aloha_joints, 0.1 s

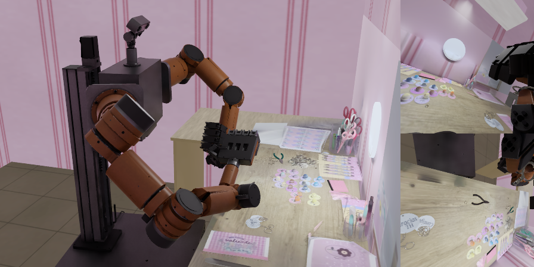R joints 135 -61 25 71 -145 -49 18, 469 -69 187, -4 59 -81, -71 -59 -39, 44, tips -97 -74 148, -100 -120 152, -75 -137 150, -37 -90 43, -19 -109 34. L joints -143 -90 -128 -54 -70 -98 92, 451 -65 200, 83 -55 -9, -14 -37 92, 0, tips -100 87 135, -84 95 131, -44 81 109, -37 91 42, -18 109 34. Torso joints 441. Base. Camera 581 -1640 856, -15 93 -34, 99 16 0
[-2.496, -1.571, -2.231, -0.937, -1.214, -1.712, 1.600, 0.00, -0.100, 0.087, 0.135, -0.084, 0.095, 0.131, -0.044, 0.081, 0.109, -0.037, 0.091, 0.042, -0.018, 0.109, 0.034, 2.360, -1.073, 0.430, 1.236, -2.529, -0.861, 0.317, 0.30, -0.097, -0.074, 0.148, -0.100, -0.120, 0.152, -0.075, -0.137, 0.150, -0.037, -0.090, 0.043, -0.019, -0.109, 0.034, 0.441, 0.000, 0.000, 0.000]

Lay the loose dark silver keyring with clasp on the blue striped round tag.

[-2.496, -1.571, -2.231, -0.937, -1.214, -1.712, 1.600, 0.00, -0.100, 0.086, 0.136, -0.085, 0.095, 0.132, -0.044, 0.081, 0.109, -0.037, 0.091, 0.041, -0.018, 0.109, 0.035, 2.359, -1.079, 0.429, 1.232, -2.529, -0.861, 0.314, 0.29, -0.097, -0.074, 0.148, -0.100, -0.120, 0.152, -0.075, -0.137, 0.150, -0.037, -0.090, 0.043, -0.019, -0.109, 0.034, 0.441, 0.000, 0.000, 0.000]
